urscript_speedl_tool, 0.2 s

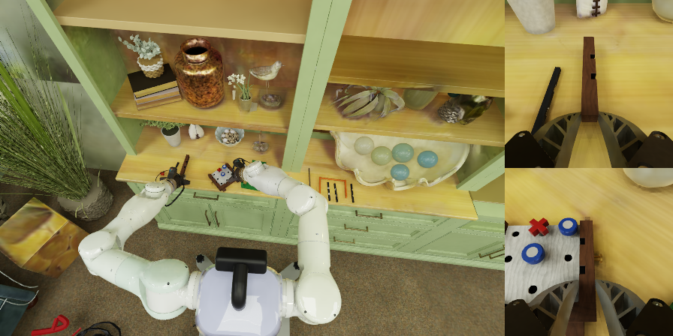R -80 1195 731, -39 78 50, 79 0 62, 15. L -360 1191 716, 11 65 75, 99 0 -14, 15. Camera 1222, 1 84 54, 100 -1 0

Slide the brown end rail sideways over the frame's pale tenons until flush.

speedl(in_tool([0.000, 0.000, 0.000, 0.00, 0.00, 0.00]), a=5) # right
rq_move(255) # right
speedl(in_tool([0.034, -0.001, -0.029, 0.00, 0.00, 0.00]), a=5) # left
rq_move(255) # left
